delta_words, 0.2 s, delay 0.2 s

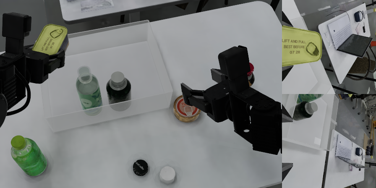R 129 654 428, -42 50 76, 88 0 48, 74. L -223 673 523, 20 57 79, 97 0 -25, 61. Camera 867, 0 85 52, 100 0 0

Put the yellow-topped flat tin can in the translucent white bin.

R right 14 down 50 near 1 ccw 1 open 11 L right 4 down 62 away 4 cw 2 close 16
